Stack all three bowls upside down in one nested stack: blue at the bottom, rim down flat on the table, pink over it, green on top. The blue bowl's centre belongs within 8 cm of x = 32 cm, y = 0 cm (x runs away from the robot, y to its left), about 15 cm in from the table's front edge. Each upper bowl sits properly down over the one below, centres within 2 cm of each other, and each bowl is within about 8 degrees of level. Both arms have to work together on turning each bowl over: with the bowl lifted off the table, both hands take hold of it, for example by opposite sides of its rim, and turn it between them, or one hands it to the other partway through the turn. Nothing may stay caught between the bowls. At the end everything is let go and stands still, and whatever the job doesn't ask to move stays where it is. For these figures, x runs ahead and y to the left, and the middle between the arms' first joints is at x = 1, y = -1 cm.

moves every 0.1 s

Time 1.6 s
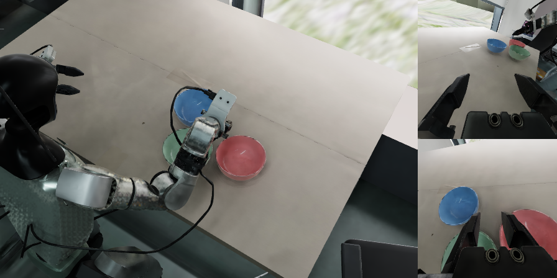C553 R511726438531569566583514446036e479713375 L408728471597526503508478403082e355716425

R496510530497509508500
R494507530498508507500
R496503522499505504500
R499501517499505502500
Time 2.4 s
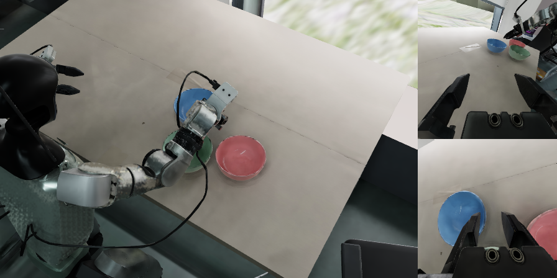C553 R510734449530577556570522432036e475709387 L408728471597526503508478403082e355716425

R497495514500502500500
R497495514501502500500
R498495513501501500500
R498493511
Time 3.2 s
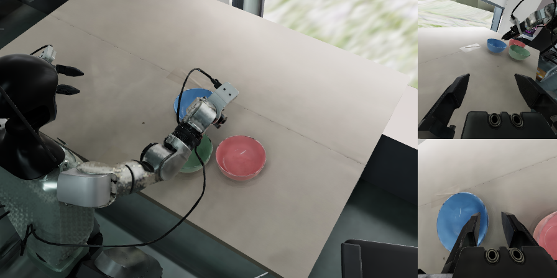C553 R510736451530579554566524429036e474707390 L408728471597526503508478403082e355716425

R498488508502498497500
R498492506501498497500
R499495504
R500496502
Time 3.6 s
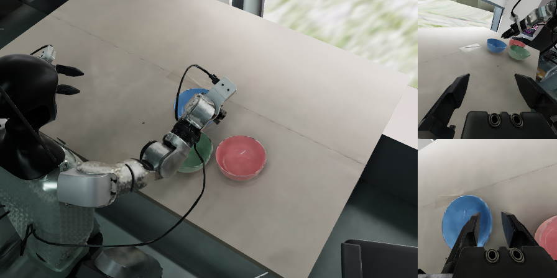C553 R509733453531577555568523430036e474706390 L408728471597526503508478403082e355716425

R500498501
hold
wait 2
R500511502
R500520504
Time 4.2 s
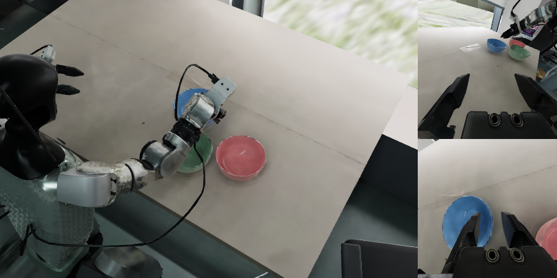C553 R509734454531577556568523431036e474706391 L408728471597526503508478403082e355716425

R500525504
R500523502
R500519501
R499516501
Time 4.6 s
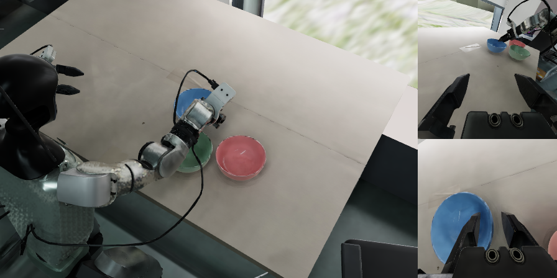C553 R509741455531577556568523431036e473707391 L408728471597526503508478403082e355716425

R499514500
R499513500
R499513499
R498512499
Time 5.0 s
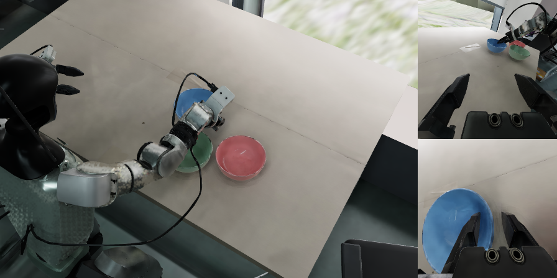C553 R509744455531577556568523430036e472707391 L408728471597526503508478403082e355716425

R498511500
R499509499
R500507498
R500504499
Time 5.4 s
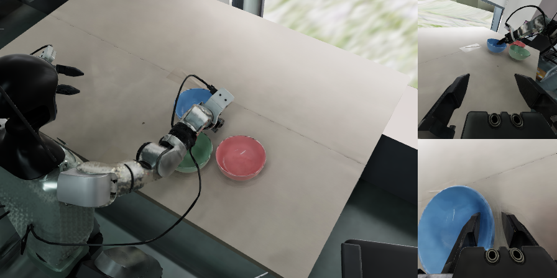C553 R508746456531577556568523430036e472708391 L408728471597526503508478403082e355716425

R500504499
R500503499
hold
hold
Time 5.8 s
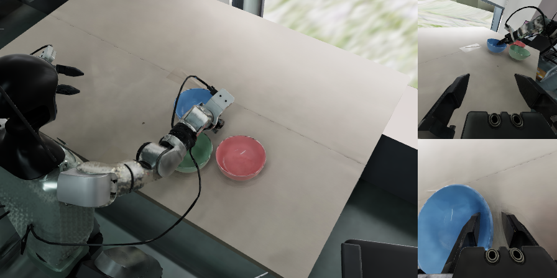C553 R508747455531577555568523430036e472708392 L408728471597526503508478403082e355716425

hold
R499500500500500500464
R499500500500500500464
R500500500500500500479
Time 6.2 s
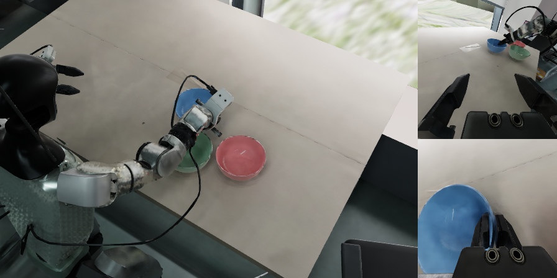C553 R508747456531577556568523430008e472708392 L408728471597526503508478403082e355716425

R500501499500500501493
R500501499500500501493
R500501499500500500493
hold
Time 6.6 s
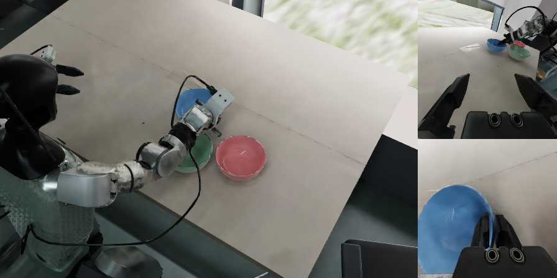C553 R508747456531577556568523430008e472708391 L408728471597526503508478403082e355716425

hold
hold
hold
R499486499504497498493 L503494498500502498500
R498470499509494496493 L505488496500504496500
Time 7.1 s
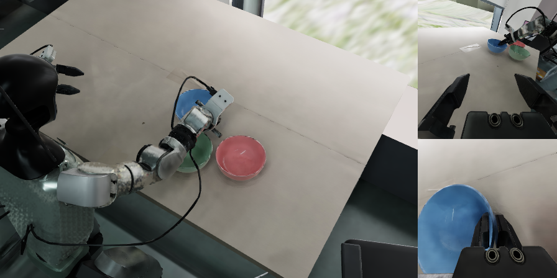C553 R508746454531576557569522432008e472709390 L409727471597525502508478403082e356716425

R497470502509495497493 L505489496500504496500
R495465507514493496493 L507487495499504496500
R494467506517490495493 L510484493499505495500
R492463505520488493493 L513482490499506494500
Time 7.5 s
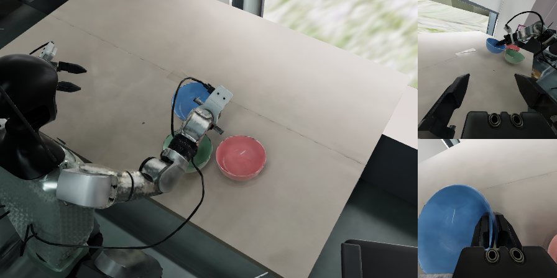C553 R508737454530566569576527441008e473714384 L412723470598520497502478403082e356715426

R489460506522487493493 L515482489499507494500
R488458507523487493493 L516483488499506494500
R488458506523487492493 L517485487499506494500
R487459505522487492493 L518486487499506494500
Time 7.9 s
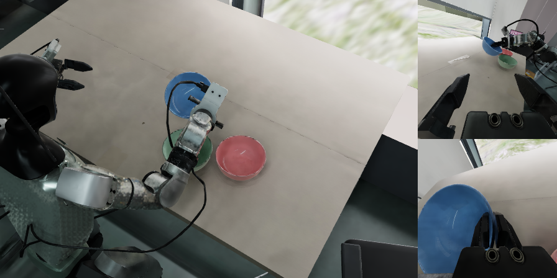C553 R504726454523545586586532461008e474717377 L417718466599514490494478403082e358716427

R486461503522487492493 L518486487499506494500e503499504
R487462502522487492493 L518487487498506494500e503499504
R487463501522488492493 L518488486498506494500
R488464500522488492493 L519487487499505494500
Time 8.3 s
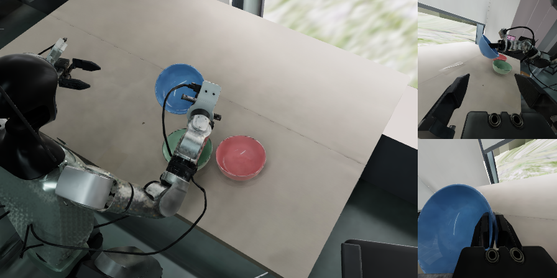C553 R499715455511521597593532483008e474719373 L423714462598508484486477404082e359716428

R487466499521488491493 L520489486499505495500
R487468499521489491493 L520489487499505495500
R487471498521489491493 L520490486499506495500
R488474497521489492493 L519491486499506495500
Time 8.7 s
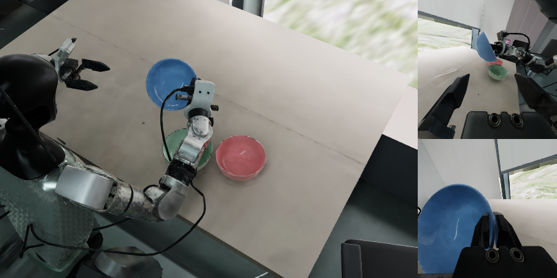C553 R493705454497497600597524504008e473720371 L430710458598502479480478405082e363717429

R487476497521489492493 L519492486499506495500
R487479497521489492493 L520492486499505495500
R487481497521489492493 L521492486499505495500
R488483497519490492493 L520493487499506495500
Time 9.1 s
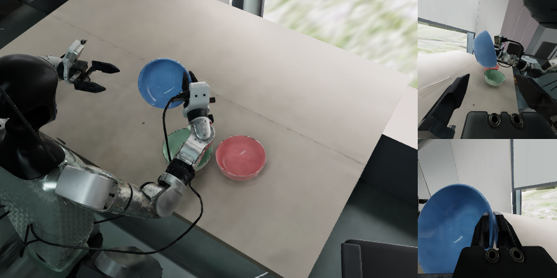C553 R488700454481475595597513523008e472721374 L437708454596497473473479406082e367719430

R490487496517492493493 L517495489499505496500
R493490496514494494493 L514497491499504497500
R497493497510496496493 L509498495499502498500
R498494498508497497493 L508498495500502498500
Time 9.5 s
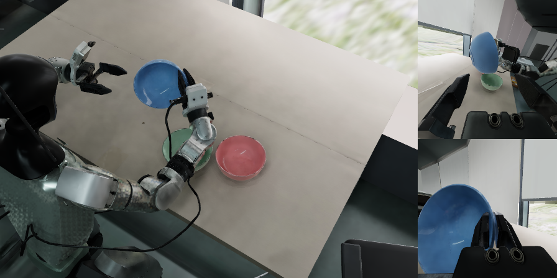C553 R485697453472463589595503532008e470720378 L441707452595493470469479407082e370720431

R497495498508497498493 L508498496500503498500
R496495498508497497493 L509498495500503498500
R496495498508497497493 L509498495500503498500
R496495499508496497493 L509499494500503498500
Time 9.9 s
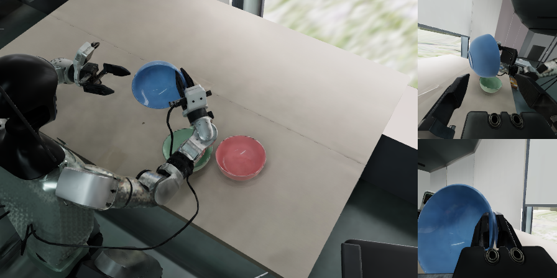C553 R483697452466458584593498536008e470719381 L443706450594490467466479408082e372721431

R497496499507497498493 L508499495500502498500
R499497499505499499493 L505499497
R500497498503500500493 L503499498
R500496499 L503499498
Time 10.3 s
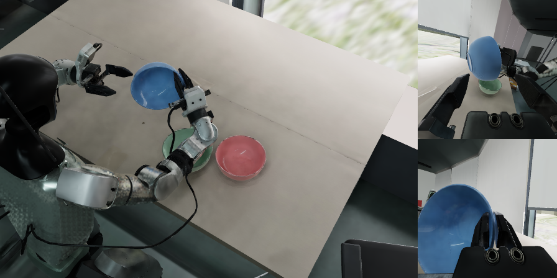C553 R482697452464456582592495538008e469718383 L444706450594489466465479409082e373721431

R501495499 L503499498
R501495499 L503499498
R501496499 L502499499
R501496500
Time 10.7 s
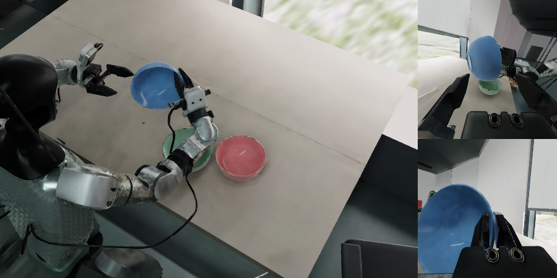C553 R483697452464455581592494538008e469718383 L445706449593489466464480409082e373721431

R500497500
hold
hold
hold
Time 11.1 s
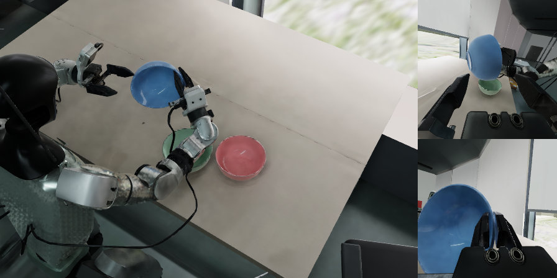C553 R482696452464454581592494538008e469718383 L445706449593489466464480409082e374721432

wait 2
L508498499502501500500
L515497498504502500500
L517498498504501501500
L514500499503501501500
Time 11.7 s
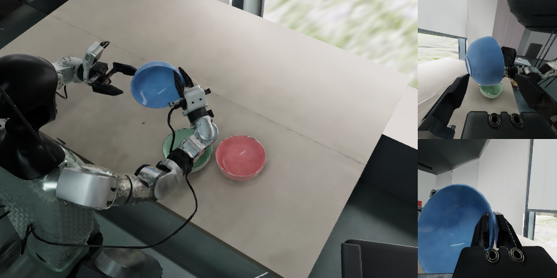C553 R483696452464454581592494538008e469718383 L450705449593490463462483409082e377720433

L509501499
L508501500
L507501501
L508500501
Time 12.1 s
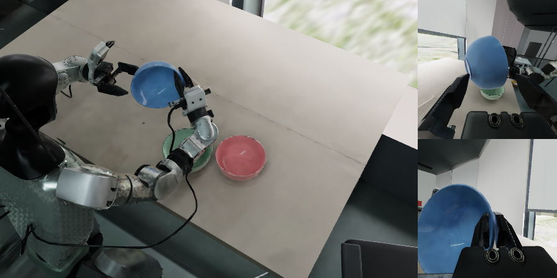C553 R483696452464454581592494538008e469718383 L453705449592491462461484409082e380720434

L508501502
L509501501
L507501501
L505501500
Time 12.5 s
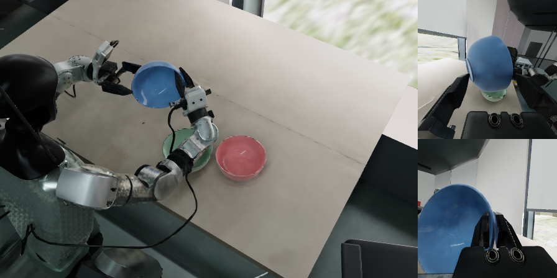C553 R483696452464454581593495538008e469718383 L455705449592491463462484409082e382719435

L502500500
hold
hold
hold
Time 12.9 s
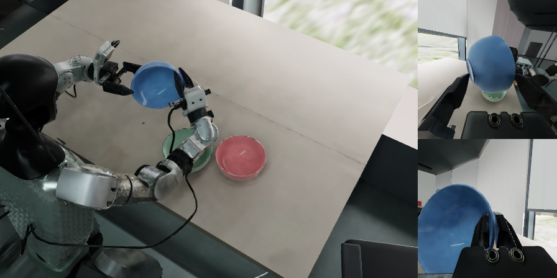C553 R483696452464454581592495538008e469718383 L456705449592491463462484409082e382719435

L500500500500500500460
L500500500500500500460
L500500499500500500460
L500500499500500500460
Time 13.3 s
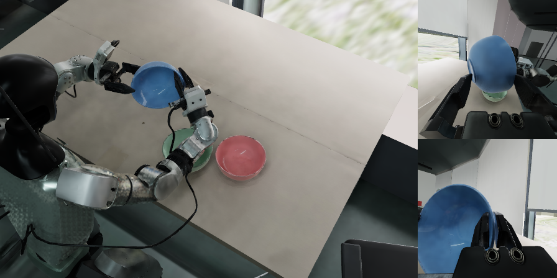C553 R483696452464454581592495538008e469718383 L456705450593491464463484409071e382719435

L500500499500500500460
hold
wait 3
R500500499500500500529
R501500498500500500529
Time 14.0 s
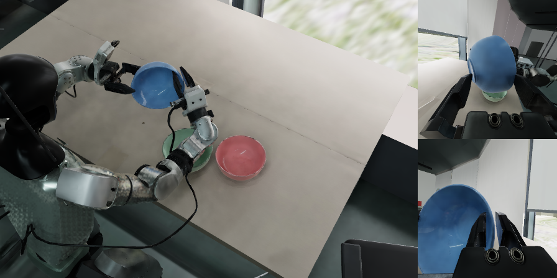C553 R482696452464454581592494538024e470718382 L456705449593491463463484409071e382719435

R505497485500500500520
R511495471
R511494473
R515490475 L496500501507500501490
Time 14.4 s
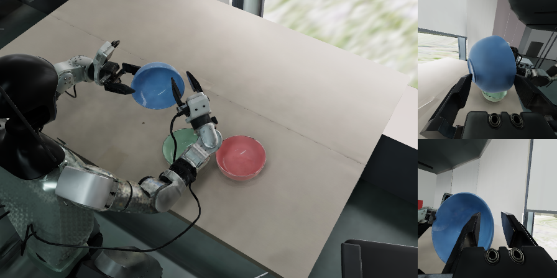C553 R485694445463454581592493538035e471721376 L456705449593492463462485409071e382719435

R522490474 L493500501514501502490
R520494478 L495500500513501501490
R518501483494504505500 L495499499514502501490
R520507485488508508500 L493498500517502501490
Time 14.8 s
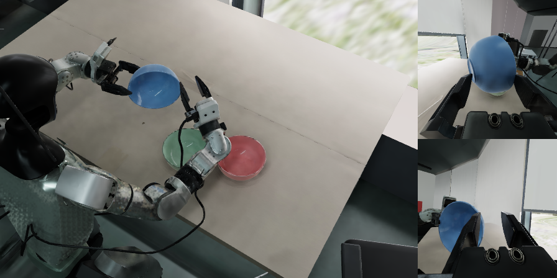C553 R491693438466457584593497536035e474720370 L453706450592500461461498408071e380718436

R525509482484510510500 L491500500520502502490
R525509482483511511500 L491500500521502501490
R526511481483511512500 L492501500521502501490
R526513481483511512500 L491502501521501501490
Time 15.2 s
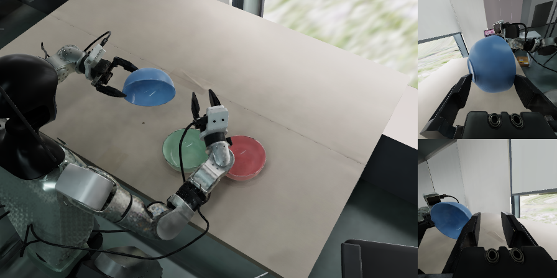C553 R499697433482473595596515523035e475720359 L450706449591512459458519411071e377716437

R527515481484511511500 L491503501521501502490
R528516479484512511500 L490504501521501502490
R529518478483512511500 L491506501521501502490
R529518478483512511500 L491507502521501502490
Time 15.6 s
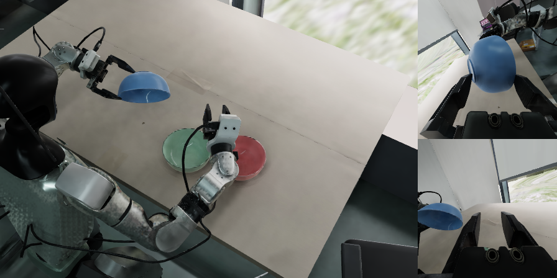C553 R508703427497493600595529505035e477717351 L447707449589524462455539419071e374714437

R529519478483512511500 L491508502521501502490
R529521478483512511500 L490509502521501502490
R528522477483512511500 L491511502521502502490
R529523476483513512500 L491511502521502502490
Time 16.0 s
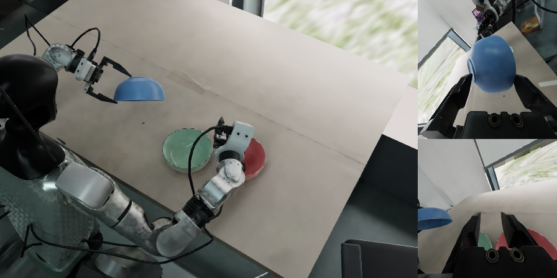C553 R516710421508514599591539487035e479713348 L444710449587536467452556433071e370713437

R528524476483513512500 L492512503521501502490
R528524477483513512500 L492513503521501502490
R527523477482513511500 L493514503521501501490
R526522478482513511500 L493515503521501501490
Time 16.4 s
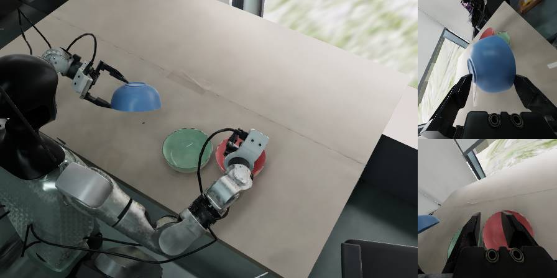C553 R524718416518536591583545466035e481709347 L441715449585546474448569449071e367713435

R523523478482512511500 L493516503521500501490
R522524479482512512500 L494517503521500501490
R520523479482513512500 L495518503521501501490
R519524479482513512500 L495519504521501501490
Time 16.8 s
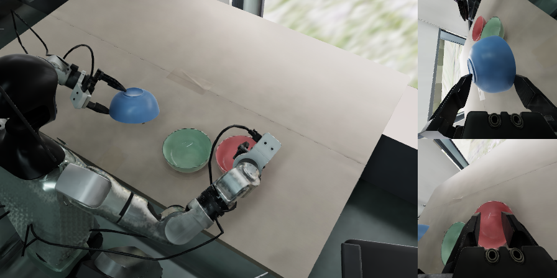C553 R531725412523557579572545447035e485704351 L439722449584552485446578468071e364715433

R516522480482512511500 L496521504520501502490
R515520481484511509500 L496519503518501502490
R512518482486510508500 L498516503514500501490
R510515483488509506500 L498513502511500500490
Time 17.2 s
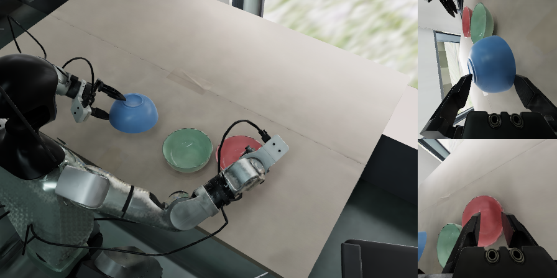C553 R534730409523571567562542434035e487700356 L438728449582557494443581485071e362716430

R508510486490507505500 L499510502509500500490
R507508487492506504500 L499508502507500500490
R507508488493506504500 L500508502506500500490
R507508487493506503500 L499508502506500500490
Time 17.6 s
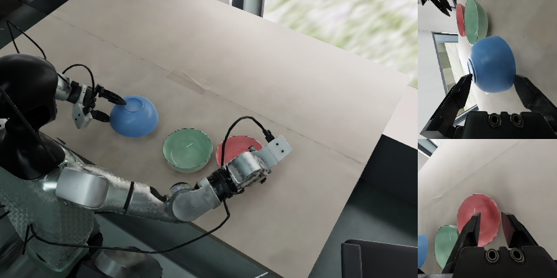C553 R535732408523577559557539428035e488698360 L438732449582558498442581493071e361717429

R506507488493506503500 L499508502506500500490
R505507489494505503500 L499507502505499500490
R504505491496504502500 L500504501
R502505492498503502500
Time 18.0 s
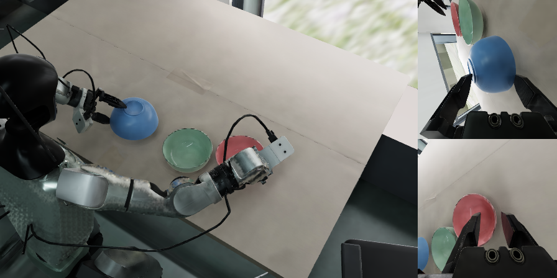C553 R536733407523581554554536424035e488696362 L437734448581559501441581498071e361718428

R501504494
R502503494 L500500502
R502503494 L500500502
R502502495
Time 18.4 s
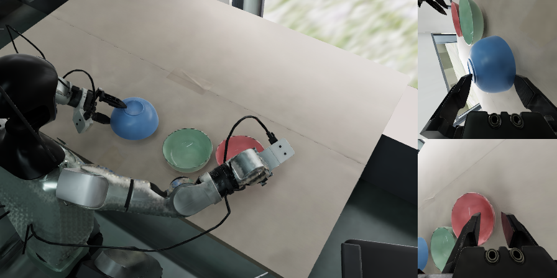C553 R536734406523581554552536423035e488696362 L438734448581558501442581498071e361718428

R502500497
R501500498
hold
hold
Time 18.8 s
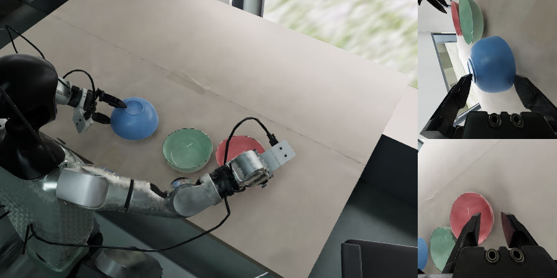C553 R537735405523581553551537422035e488697361 L437734448581558502442581498071e361718428

hold
hold
R500510503 L499509500500500499490
R499519505 L499517500
R499523506 L499520500
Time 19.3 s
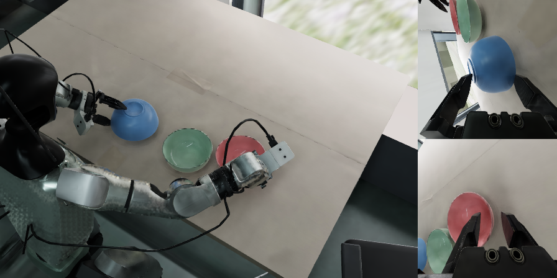C553 R537738406523581554552537423035e488698362 L437737449582557503443582496071e361719427

R498520504 L500517499500501499490
R498517503 L500513498
R497515502 L500510498
R497513503 L500508498
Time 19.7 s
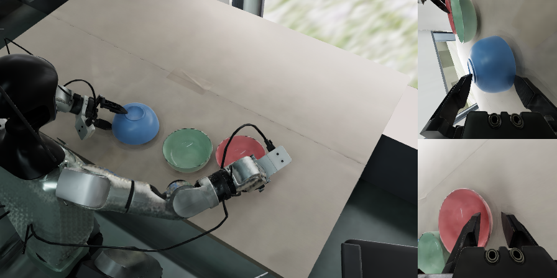C553 R536743407524581554552536422035e487701363 L437741449583556503444583496071e361720425

R498511503 L500507498
R497511502 L500506497
R497511502 L500506497
R497510503 L500506497
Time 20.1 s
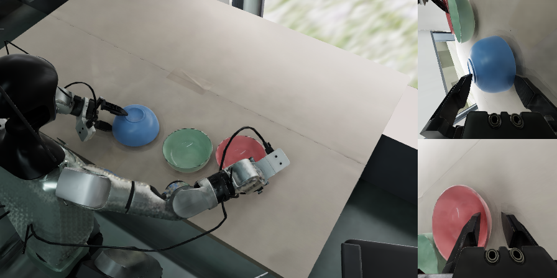C553 R536746408524581554551536422035e487702363 L437743449583556503444583497071e361720425

R498507503 L500504497
R498505501 L501502497
R498503502 L501501497
R498502502 L501501497
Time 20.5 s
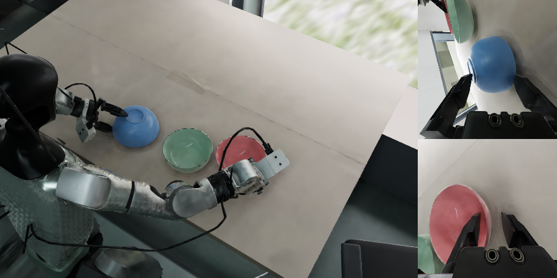C553 R536747408524581553551536422035e487703364 L437744449583556503444583497071e361720425

R498502502 L501501498
R498502502
R498501501
hold
